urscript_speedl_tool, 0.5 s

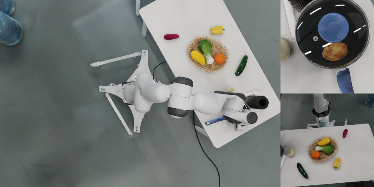R 661 1770 -141, 2 100 -1, 2 -1 -100, 78. Camera 2008, 2 100 0, 100 -2 0

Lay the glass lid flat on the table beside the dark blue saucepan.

speedl(in_tool([0.054, 0.033, 0.022, -0.01, -0.01, 0.01]), a=5)
rq_move(0)
